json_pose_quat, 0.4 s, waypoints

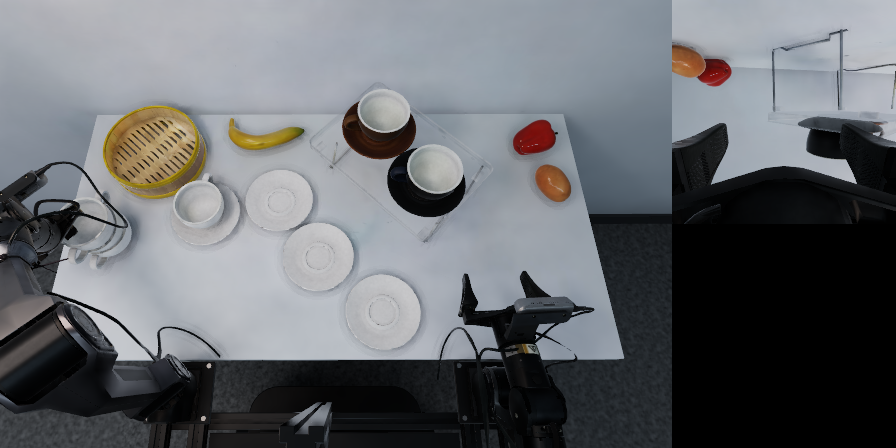R 180 -291 144, 95 2 -31, -4 100 -4, 99. L 263 531 141, 26 30 -92, -72 69 2, 35. Camera -6 -1 881, 37 0 -93, 0 -100 0
{"right": {"position": [0.180, -0.291, 0.144], "rotation": [0.587, -0.026, 0.810, -0.004], "gripper": 0.099}, "left": {"position": [0.263, 0.531, 0.141], "rotation": [0.180, -0.385, 0.901, 0.088], "gripper": 0.035}}

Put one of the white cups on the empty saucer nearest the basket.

{"right": {"position": [0.180, -0.292, 0.144], "rotation": [0.587, -0.026, 0.809, -0.005], "gripper": 0.100}, "left": {"position": [0.268, 0.533, 0.126], "rotation": [0.184, -0.390, 0.899, 0.081]}}
